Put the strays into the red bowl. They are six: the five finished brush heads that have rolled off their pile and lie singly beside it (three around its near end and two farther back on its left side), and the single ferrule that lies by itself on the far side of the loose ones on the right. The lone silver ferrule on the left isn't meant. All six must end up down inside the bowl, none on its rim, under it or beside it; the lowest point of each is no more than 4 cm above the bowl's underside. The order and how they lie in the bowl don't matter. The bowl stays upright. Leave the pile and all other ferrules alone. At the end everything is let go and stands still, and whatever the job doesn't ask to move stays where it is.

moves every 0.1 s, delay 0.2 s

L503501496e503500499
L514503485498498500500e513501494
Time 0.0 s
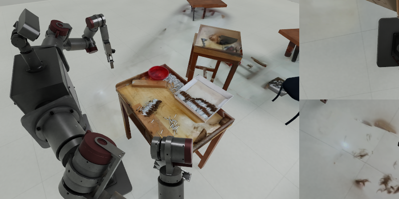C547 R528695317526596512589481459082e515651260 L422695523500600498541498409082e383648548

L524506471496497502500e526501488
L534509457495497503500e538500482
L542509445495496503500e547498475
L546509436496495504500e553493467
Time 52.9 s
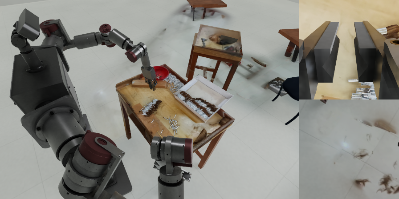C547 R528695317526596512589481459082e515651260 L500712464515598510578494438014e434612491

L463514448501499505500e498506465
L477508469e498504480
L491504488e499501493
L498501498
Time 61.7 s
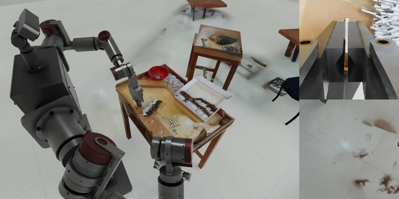C547 R528695317526596512589481459082e515651260 L482717445515598513575497434003e435611484

L509467514502506491498
L505488506500501497498
L501499501
hold
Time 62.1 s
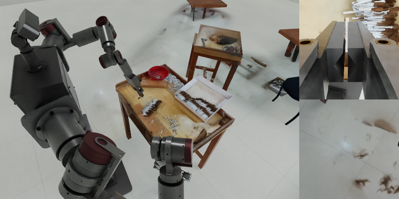C547 R528695317526596512589481459082e515651260 L486703450529595515568490428002e433599492

hold
L503500503e500500502
L510499510499501499498e499501509
L520499520498502499498e498503519
L529499532497502498498e496505528
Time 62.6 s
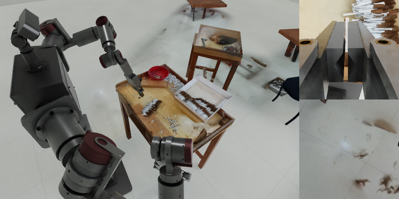C547 R528695317526596512589481459082e515651260 L488702452530594514568489427003e433600495

L535499544497501497498e493506535
L538498557497501496498e490508540
L538499568498501495498e487509543
L536500579499501495498e483510544
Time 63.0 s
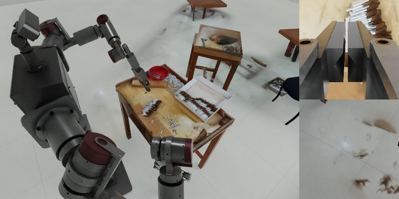C547 R528695317526596512589481459082e515651260 L501701468534594508563484424003e430602507

L530501585501501495498e481511542
L523501591503500494498e478511541
L514502590504500495498e476510538
L507502585504500496498e477508533
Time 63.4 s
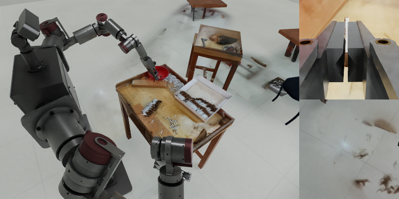C547 R528695317526596512589481459082e515651260 L515701502542590509558480421002e423606523

L502502574504500496498e479507527
L499501557504500497498e483505520
L497501533e491503510
L498501513e496501504
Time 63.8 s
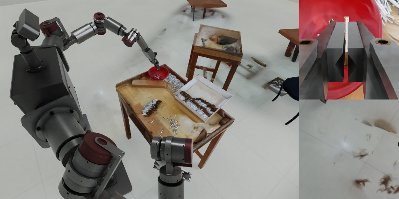C547 R528695317526596512589481459082e515651260 L517701532548587514556482419002e416609534

L500500503
hold
hold
hold
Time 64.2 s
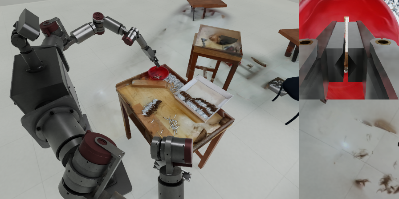C547 R528695317526596512589481459082e515651260 L517701535548587515556483419003e414610536

hold
L500518503e502509499
L499549508e504525498
L495558507e503530497
L494534502e502517498
L497510499
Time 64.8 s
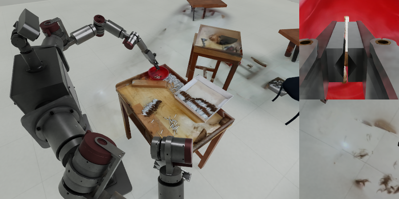C547 R528695317526596512589481459082e515651260 L515717538547587515556483419002e414615536

hold
hold
hold
L501500500501500500521
L501500500501499500521
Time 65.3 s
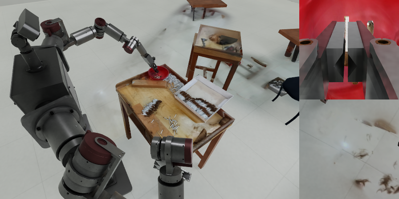C547 R528695317526596512589481459082e515651260 L515719538547587515556483419003e415617536

L501478496502503499516
L500457493503508499500
L503445490505511499500
L504445484506514499500
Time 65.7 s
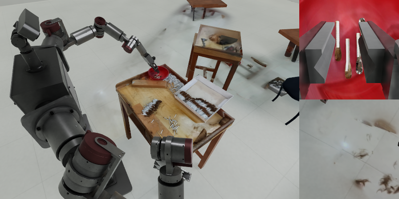C547 R528695317526596512589481459082e515651260 L515711536549586514551486415021e414614536

L493453473506515499500
L481461466506513499500
L487478481504508499500
L498492497
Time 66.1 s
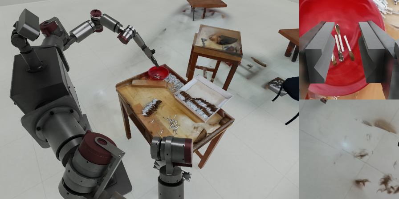C547 R528695317526596512589481459082e515651260 L511693524551585511531493405021e410605539

L500499502
hold
hold
R502500506502500500460
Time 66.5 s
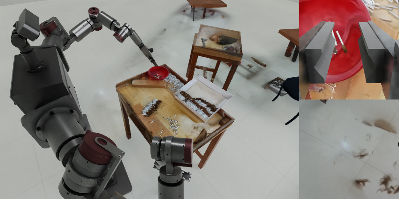C547 R528695317526596512589481459082e515651260 L511690523552585510529493405021e408603540

R503499512503501501460
R503499514503501501460
R504499515504500501470e504491496
R504499514504500501484e504488492
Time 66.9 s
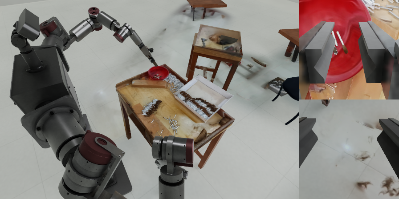C547 R528695321525596515589484458034e516651260 L511690523553584510529493405021e408603540

R504498509502501500494
R504498511503501500500
R504498514504500501500e503496500
R504498514503501501500e504495501
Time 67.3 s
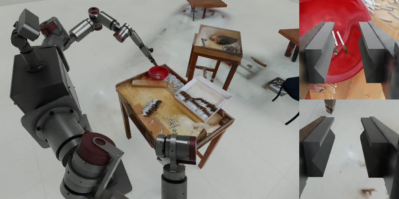C547 R530695325524595519589486456023e517649260 L511690523552584510529493405021e408603540

R505497513503501500500
R505497514504500500500
R504498514504501501500
R504498513503501501500
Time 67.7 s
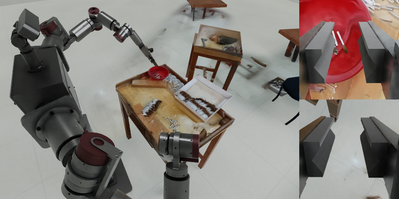C547 R532694331524594523589489455023e518649261 L511690523552584510529493405021e408603540

R504498514503501501500
R504498515503501501500
R504498515503500501500
R504497514503500500500
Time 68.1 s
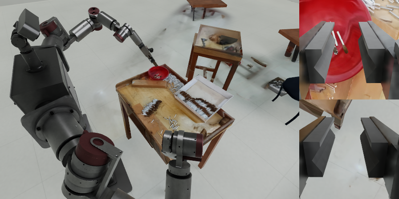C547 R533693337522594527588493453023e518650264 L511690523552584510529493405021e408603540

R504498513503501500500
R504498512503501501500
R503498511503500501500
R502499508
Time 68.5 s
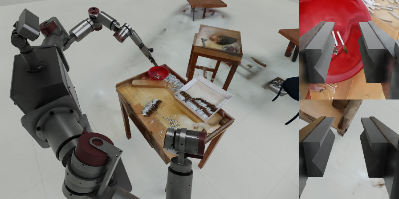C547 R535692342522593531588495452023e519651266 L511690523552584510529493405021e408603540

R502499507501501500500
R503499507501501500500
R503499508502500500500
R502499507
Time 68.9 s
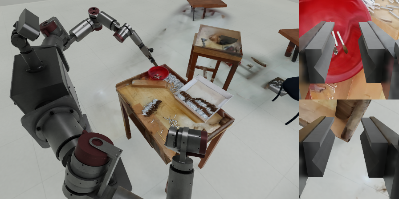C547 R536692345522592533587497451023e520652268 L511690523552584510529493405021e408603540

R502499506501500501500
R501500506
R501499505501501500500
R502499505
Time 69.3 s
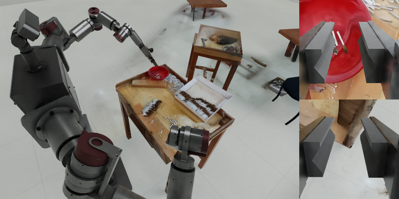C547 R537692348521592534587498451023e520652269 L511690523552584510529493405021e408603540

R502499504501500500500
R501500504
R501500503501500501500
R501499503
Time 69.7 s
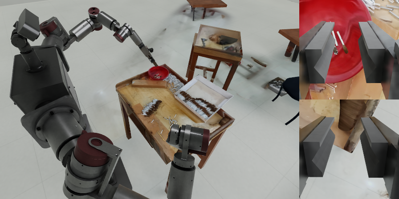C547 R538691349521591535587499451023e520652270 L511690523552584510529493405021e408603540

R501500503e498506505
R501500503501500500500e498506505
R499500503
R500500502
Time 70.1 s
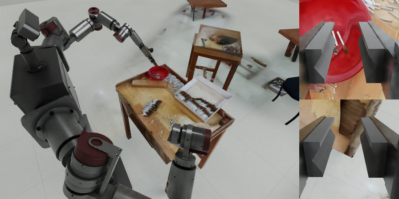C547 R538691351521591537587500451023e520653272 L511690523552584510529493405021e408603540

R501500502
R501500503
R501500503501501500500
R500500503
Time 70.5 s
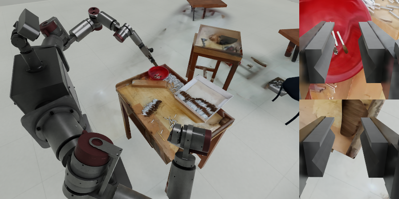C547 R538691352521591537587500450023e520654272 L511690523552584510529493405021e408603540

R500500502
R501499502
R501499502
hold
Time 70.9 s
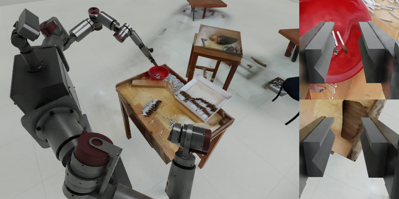C547 R539691352521590537587500450023e520654273 L511690523552584510529494405021e408603540

hold
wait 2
R502500505502500500500e499502501
R509497520505501500500e499506510
R516496539507502501500e500510525
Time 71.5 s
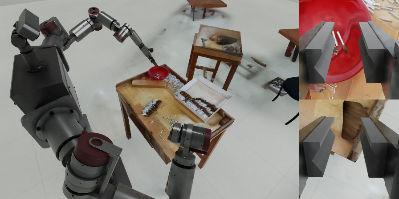C547 R539690354522590538587501450023e520655275 L511690523552584510529494405021e408603540

R522496556510503501500e500513539
R525497567511503501500e496516548
R523503573509503502500e492516557
R518511576507503502500e487514563
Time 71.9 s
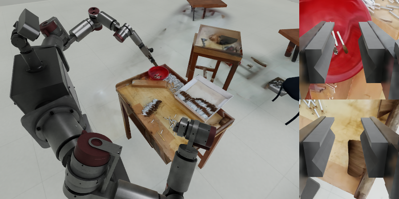C547 R549690373523585548584508447023e518659288 L511690523552584510529494405021e408603540

R511520575504502501500e481512564
R501528572500500500500e476509564
R490534566497498499500e472505561
R480536559494496498500e470502555
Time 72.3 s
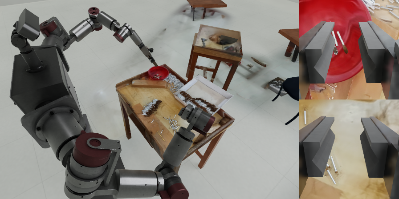C547 R556698402524582551582511444023e512664311 L511690523552584510529494405021e408603540

R474535549493494498500e470499548
R473528540494493497500e473498538
R475522529495494498500e478498528
R482512517496496499500e487498517
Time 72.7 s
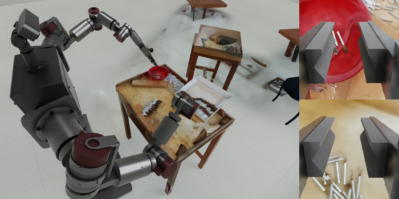C547 R548713422524586545586503449023e502665330 L511690523552584510529494405021e408603540

R493504508e495498507
R499500503
hold
hold
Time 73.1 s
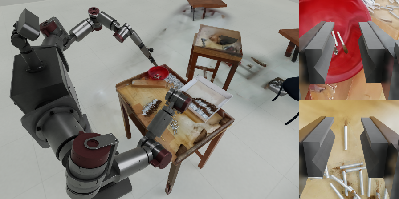C547 R544716426523587543588500452023e497665336 L511690523552584510529494405021e408603540

hold
R500511502e497505497
R500533504e492510495
R500537503e491511494
R498522500e495507496
R499506500
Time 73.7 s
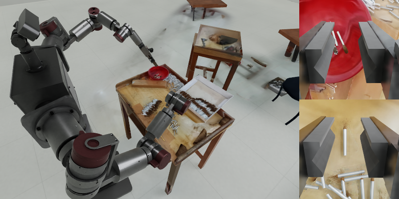C547 R545725428524587543588500452023e496666335 L511690523552584510529494405021e408603540

hold
hold
hold
R499500500501500500488
R498501500501500500488
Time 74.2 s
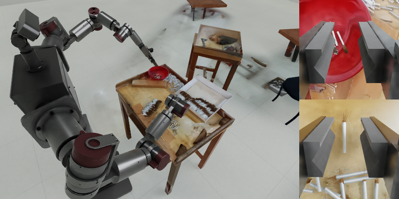C547 R545726428524587543588500452023e495667335 L511690523552584510529494405021e408603540

R498501500500500500492
R498501501
hold
R500501500
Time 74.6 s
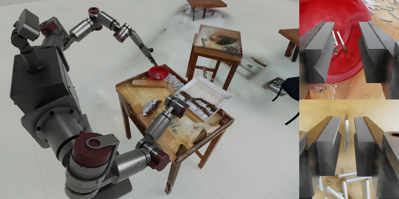C547 R544727428524587543588500453012e495668335 L511690523552584510529494405021e408603540

R500502500
hold
R500501500
R500502500e493503502
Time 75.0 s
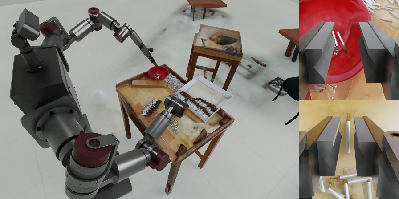C547 R544727428524587544588500453012e494668335 L511690523552584510529494405021e408603540

R500502500e493503502
R498502500
R500502500
R500502500
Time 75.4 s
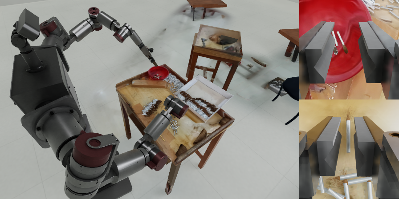C547 R544728428524587543588500452012e493668335 L511690523552584510529494405021e408603540

R500501500
R500500500
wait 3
R500500500500500500489
R500500500500500500489
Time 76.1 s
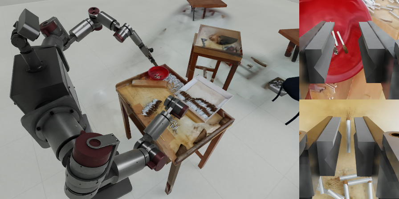C547 R544728428524587544588500452008e493668335 L511690523552584510529494405021e408603540

R500499500
R499500500
hold
hold
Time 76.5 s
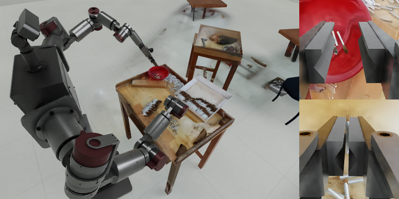C547 R544728428524587543588500452003e493668335 L511690523552584510529494405021e408603540

R500493500
R500485500
R497477502502507501498
R494472505504514502498
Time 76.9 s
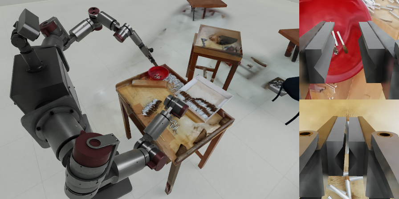C547 R543726428523587543588500453003e493668336 L511690523552584510529494405021e408603540

R489473508504516502498
R487474509504516502498
R491484506502508501498
R497495502
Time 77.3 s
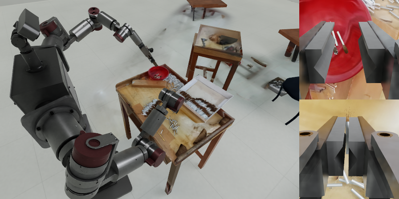C547 R540715430530586541574506433003e490667339 L511690523552584510529494405021e408603540

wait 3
R499501501e499500500
R497504502500504501498e498500502
R495507503501508503498e496499504
R493508505501510503498e494499505
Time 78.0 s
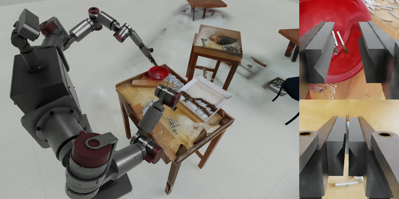C547 R539714430531586540571507430003e488666342 L511690523552584510529494405021e408603540

R490511506501512503498e492498507
R489512507502514503498e491498508
R488512507502516503498e490497509
R488512508502516503498e489496510
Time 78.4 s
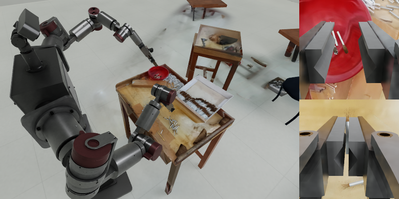C547 R536719432534587536556512418003e486665344 L511690523552584510529494405021e408603540

R489510508503516502498e488496510
R489509507504516501498e488497508
R490508507504515501498e489497508
R491507506504514500498e490497508
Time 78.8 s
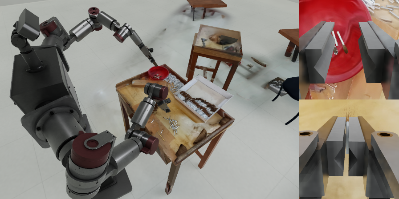C547 R531724435540586530529519406003e481664348 L511690523552584510529494405021e408603540

R492505505504512499498e491498506
R494504505503509499498e492498505
R496502504502506500498e494497504
R497501502502504500498e497499502
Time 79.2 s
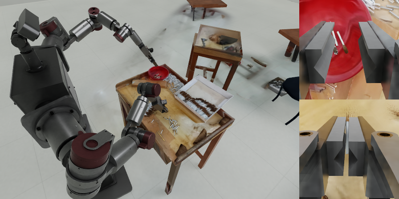C547 R529726437545585528514524404003e478663350 L511690523552584510529494405021e408603540

R498500501e499500500
hold
hold
hold
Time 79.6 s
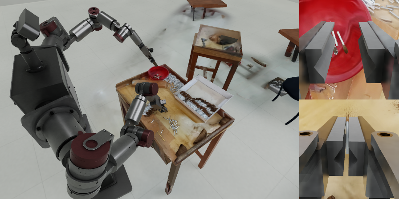C547 R528726437547584527511525404003e477663351 L511690523552584510529494405021e408603540

hold
R500501500500500500514
R500501500500500500510
R500490500500500500507
R500478500
R502463491
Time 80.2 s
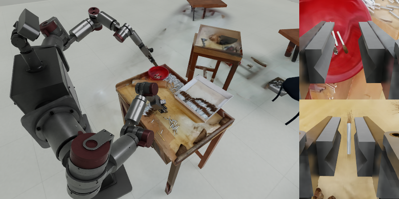C547 R528725437547584527511525404012e477662351 L511690523552584510529494405021e408603540

R505453482
R508455469500501500522
R510459462500501500522
R511464457500501500534
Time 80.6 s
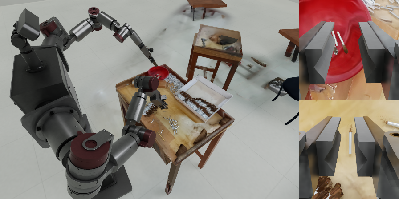C547 R529704429547584528512525404026e481662349 L511690523552584510529494405021e408603540

R511468454500501500522
R511469453500500500532
R512469453500500500522
R512470455500501500523
